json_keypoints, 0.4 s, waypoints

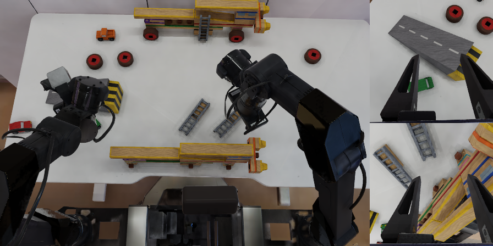R 280 -119 165, 0 0 -100, -88 -47 0, 53. L 328 304 203, 68 34 -65, 48 -88 5, 47. Camera -1 33 954, 32 0 -95, 0 -100 0
{"right": {"points": [279.8, -119.4, 284.9, 312.3, -101.6, 165.0, 247.6, -136.4, 164.8]}, "left": {"points": [246.3, 263.6, 280.3, 344.5, 274.4, 204.4, 312.4, 333.3, 201.1]}}

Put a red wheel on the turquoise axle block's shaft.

{"right": {"points": [333.9, -122.2, 204.8, 360.2, -95.5, 85.0, 308.1, -147.8, 84.7]}, "left": {"points": [246.3, 263.3, 280.1, 344.5, 274.1, 204.2, 312.4, 333.2, 200.9]}}
